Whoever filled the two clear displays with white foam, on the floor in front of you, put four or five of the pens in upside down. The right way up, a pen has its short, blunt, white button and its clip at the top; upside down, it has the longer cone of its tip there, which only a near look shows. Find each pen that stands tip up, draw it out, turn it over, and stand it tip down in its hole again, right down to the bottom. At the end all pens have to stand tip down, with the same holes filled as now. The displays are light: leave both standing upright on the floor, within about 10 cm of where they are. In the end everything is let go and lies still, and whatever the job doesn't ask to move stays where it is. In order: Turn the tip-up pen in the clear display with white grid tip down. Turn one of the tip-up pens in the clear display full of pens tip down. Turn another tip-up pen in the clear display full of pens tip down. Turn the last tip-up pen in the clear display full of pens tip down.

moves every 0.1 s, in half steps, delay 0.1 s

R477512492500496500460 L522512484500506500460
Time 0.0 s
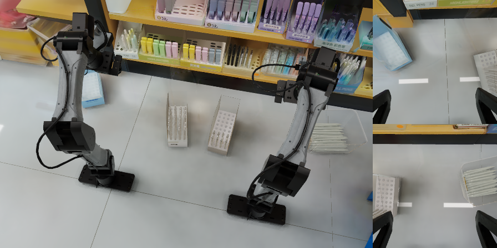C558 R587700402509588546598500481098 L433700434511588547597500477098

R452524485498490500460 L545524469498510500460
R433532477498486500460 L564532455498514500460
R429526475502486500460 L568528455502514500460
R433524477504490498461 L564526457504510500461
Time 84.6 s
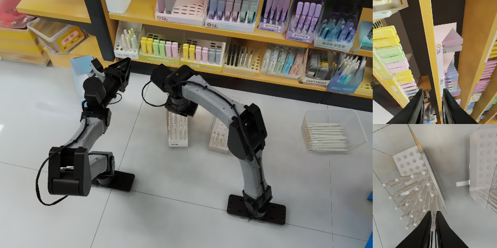C558 R500734411510596527593501464007 L451703446546488588505401484023

R498506502
hold
hold
R502496498
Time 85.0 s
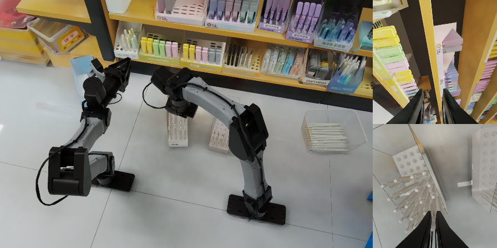C558 R499735412509596528593502464007 L451703446546488588505401484023

R504496498
R504498498
R504498498
R504500498
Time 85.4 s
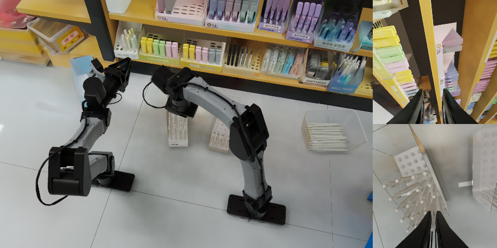C558 R499735412508596528593503464007 L451703446546488588505401484023

R502502498
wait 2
R502508500
R502512500496502496493
R502518500496502496493
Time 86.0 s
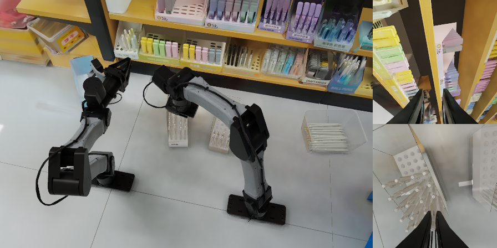C558 R499735412508596528593503464007 L451703446546488588505401484023

R498520502496502496493
R496520502496500496493
R496526504495500494493
R496532504493500493493
R496532504493500493493
R494536505493500493493
R495538507493500493493
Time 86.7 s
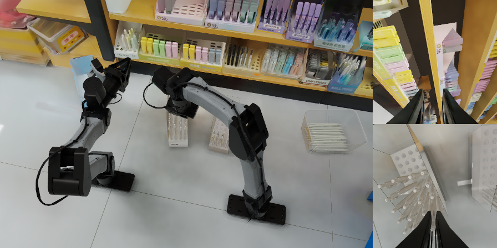C558 R500736412508596526593502464007 L451703446546488588505401484023

R495534507493502493493
R495538507495500494493
R494538505
R494538505
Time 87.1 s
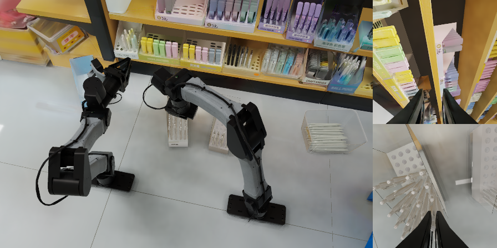C558 R500739412510596525593500464007 L451703446546488588505401484023

R496538504
R494536505500498500493
R496530504
R494526505
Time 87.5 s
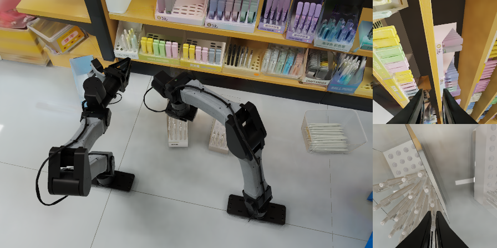C558 R499743412510596525593499464007 L451703446546488588505401484023

R495520507
R495524507
R496526504
R496526504
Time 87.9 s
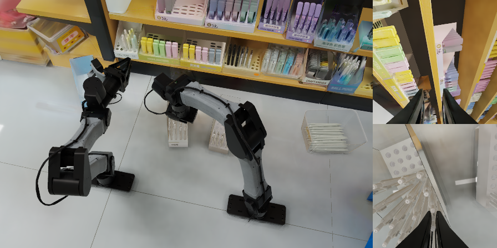C558 R499745412510596525594499465007 L451703446546488588505401484023

R496524502
R500500500
hold
hold
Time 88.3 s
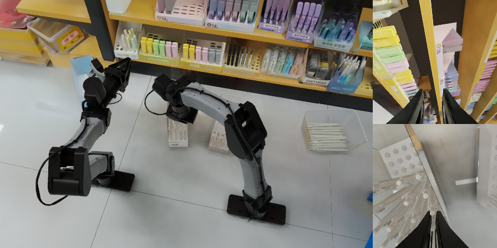C558 R500746412510596525594500465007 L451703446546488588505401484023

hold
R498500502500500502514
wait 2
R496500500500500500490
R496500500500500500490
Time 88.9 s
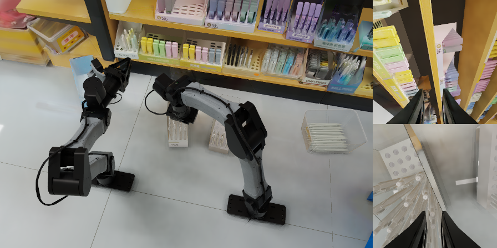C558 R500746412510596525594500465018 L451703446546488588505401484023

R496500500500500500494
hold
hold
hold
R500490500
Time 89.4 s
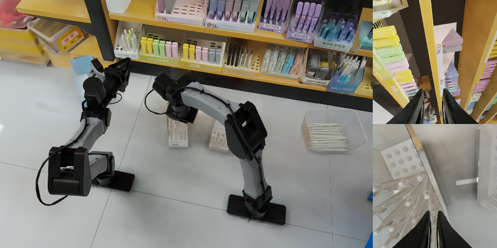C558 R499746412509596525594500465010 L451703446546488588505401484023

R500480500
R500460500
R502450498
R495462507500486498500
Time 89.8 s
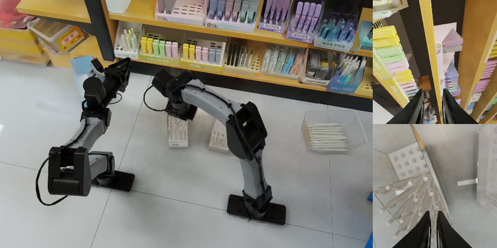C558 R499740413508596527594502465010 L451703446546488588505401484023

R487484513498474496500
R478506520495466494500
R472516525496466496500
R473518527498468496500
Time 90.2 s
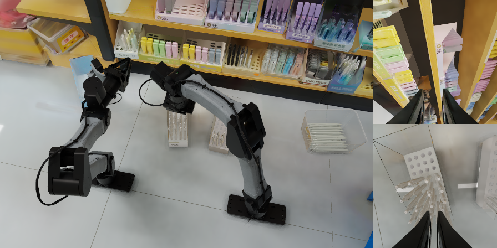C558 R496735415504596528597503475010 L451703446546488588505401484023

R480516522498474498500
R480514522500478500500
R482516522500480500500
R482518522502482502500
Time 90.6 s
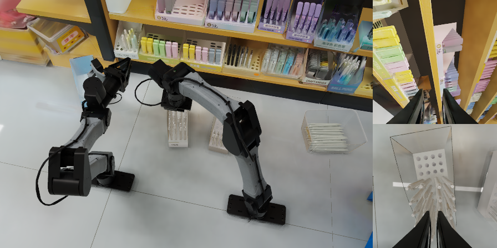C558 R493736418502596527599502487010 L451703446546488588505401484023

R480520522502482502500
R480520522502482502500
R484522520500484500500
R487522515500488500500
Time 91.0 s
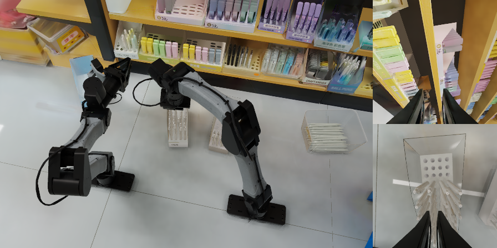C558 R491736419499596528600503495010 L451703446546488588505401484023

R489516513500492500500
R491512511
R493512511
R493512511
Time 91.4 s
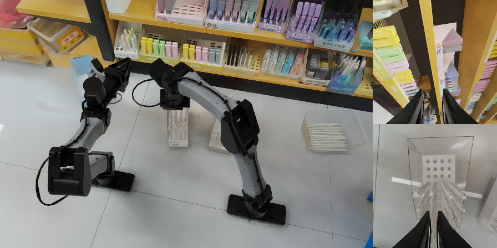C558 R491737420498596528600502499010 L451703446546488588505401484023

R493512511
R495510509
R497504506
hold
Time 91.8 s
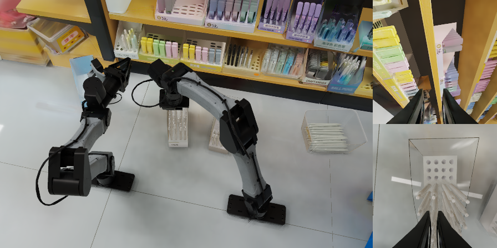C558 R490739421498596528600502500010 L451703446546488588505401484023

hold
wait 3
R502506498
R504512498498500498500
R504518498496502496500
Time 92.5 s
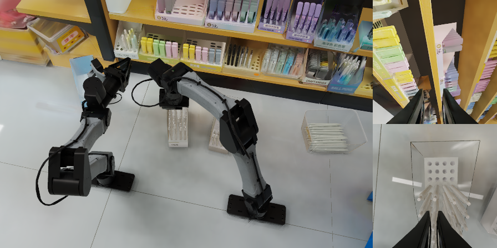C558 R490739422497596528600503500010 L451703446546488588505401484023

R506520495493502495500
R506524495493500495500
R506522495493500495500
R506520495493500495500
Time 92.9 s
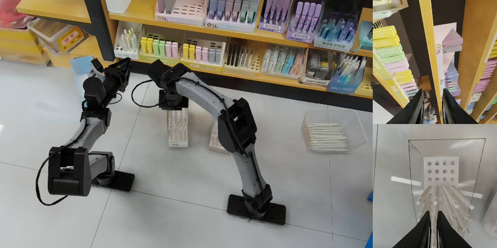C558 R490741422499596527600502500010 L451703446546488588505401484023

R506516495495500494500
R505518493495500494500
R505518493495500494500
R505520493493500495500
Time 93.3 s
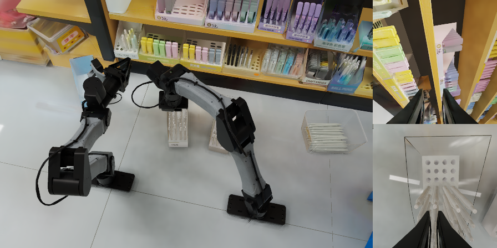C558 R490743422500597525600500499010 L451703446546488588505401484023

R505526493493500493500
R505522493493500495500
R507512493495500494500
R507504493
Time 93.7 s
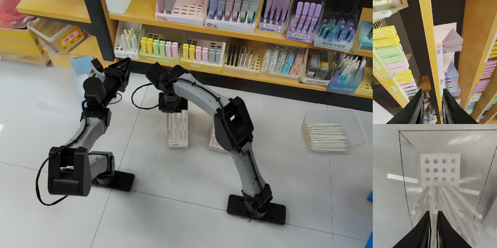C558 R490746422501597524600499499010 L451703446546488588505401484023

R507504493
R505504493
R507504493
R505504493
R504502496
R504502498
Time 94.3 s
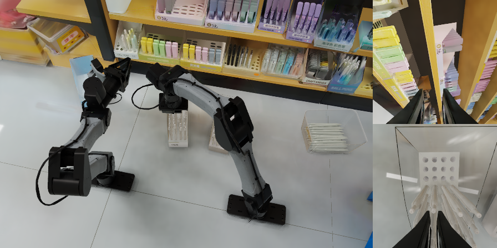C558 R490746421502597523600498499010 L451703446546488588505401484023

hold
hold
hold
R500500500502500500489
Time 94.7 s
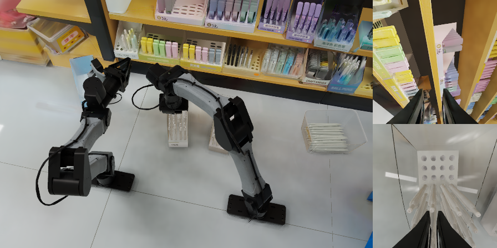C558 R490746421503598522600497499010 L451703446546488588505401484023

R500500500502500500489
R500500500502500500493
R502500502500502500493
R502500502502502500493
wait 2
R502484498
R504468498
R504442498
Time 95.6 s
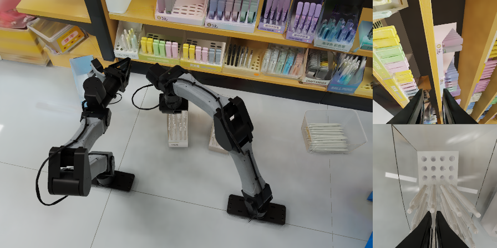C558 R490746421503597522600497499007 L451703446546488588505401484023

R502420500
R506408497502500502493
R509412493500500502493
R513422487498500500493
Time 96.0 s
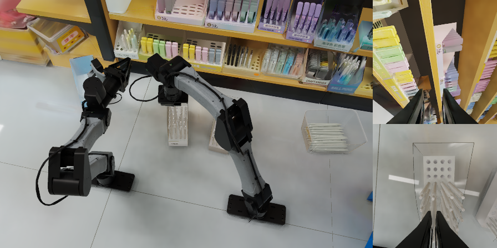C558 R490733422500597526600500499007 L451703446546488588505401484023

R518426476502500502493
R523428470504500504493
R527422467509500507493
R521422474511500511493
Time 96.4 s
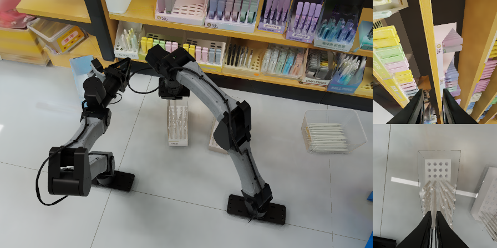C558 R491724421500596528600501499007 L451703446546488588505401484023

R524402475514500521493 L517500490500512500517
R526398477513500527493 L534500482500522502516
R526400477511498529493 L546502475500528502508
R532406483502496540493 L559502464500538502500
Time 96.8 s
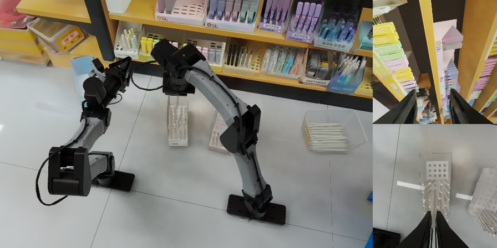C558 R494712419493594534600508499007 L453703445550488586505401484039

R537414488493494547493 L570502455502546502500
R539428484493492555493 L573502444502550504500
R533442473500490560493 L574504438500554504500
R522452458508488563493 L570508435500554504500
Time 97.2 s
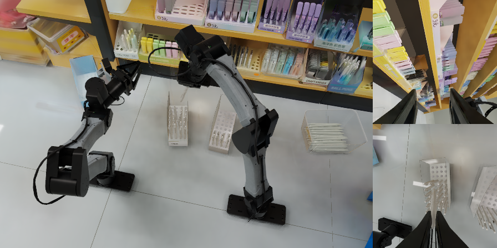C558 R504704419478592532597525494007 L462703440566488574503402482039

R509448465519488568493 L567508429500554504500
R498448478525488570493 L563508425500556504500
R497452486527488570493 L558510422498556504500
R495456488529488569493 L552510420498556504500
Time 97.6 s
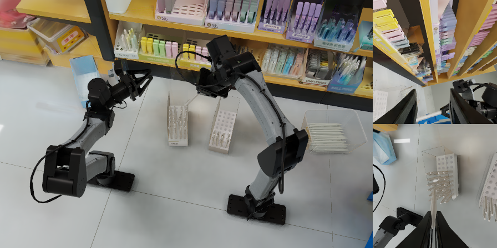C558 R512704411456583534587549493007 L472703430583490555501402480039

R494456484531486569493 L548512417499556506500
R492454483533486569493 L542514415499554506500
R492452481533488571493 L538514414499554506500
R490454481533488571493 L531516412499554506500
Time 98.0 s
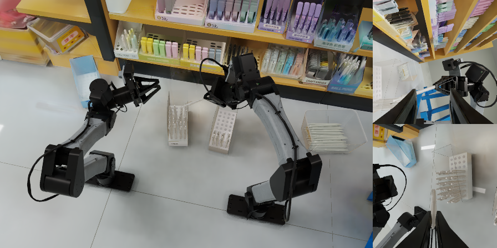C558 R517706408436566540570571496007 L479704419595492531498402480039

R488452481531488567493 L526514415499552506500
R484446485530486553493 L515512434499540506500
R484444483531486551493 L518508456498526504500
R488452479531486553493 L521506474496514502500
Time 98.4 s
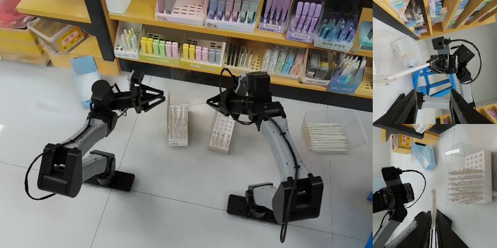C558 R518708405423544545550587500007 L482705408599494509496402479039

R490458479527488544493 L518506484496508502500
R490454479527488544493 L516504494
R488446483528488541493 L512504503
R492456479528490539493 L512500503
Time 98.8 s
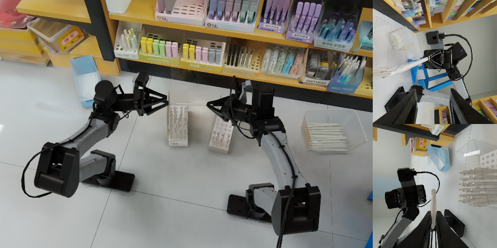C558 R519710404416526548532595504007 L485706405600495502495402480039

R492454481525490532493 L509498505
R492450481527490529493 L505498506
R494452479527490529493 L503496506
R494460477527490529493 L503496506
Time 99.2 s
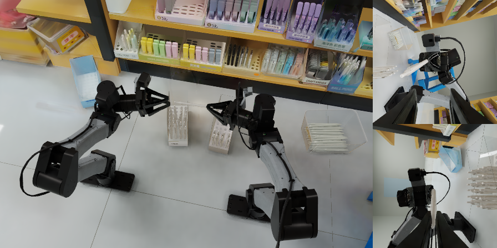C558 R518711402414512549518598508007 L486707405600495503496402481039

R495462474525492528493 L502496504
R496454478524492520493 L502496504
R494452482523492514493 L502494504
R495456486521492508493 L500494504
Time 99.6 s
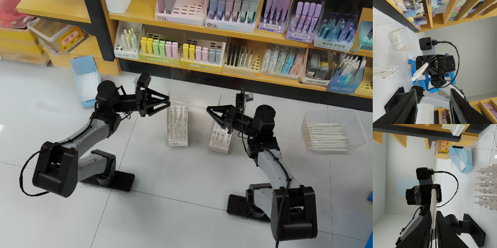C558 R518711401413501549507599511007 L486707405600495503496402482039

R495468486517492504493 L500494502
R495478486512492503493
R494482484510492501493
R495486486508492501493
